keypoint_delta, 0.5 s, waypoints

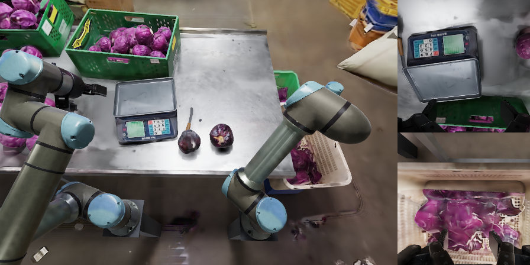R 633 1081 632, -3 99 -11, -5 11 99, 60. L -390 609 501, 3 87 48, -100 1 4, 88. Camera 1032, 0 87 48, 100 0 0

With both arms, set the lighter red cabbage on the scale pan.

R413350477480509527534493522
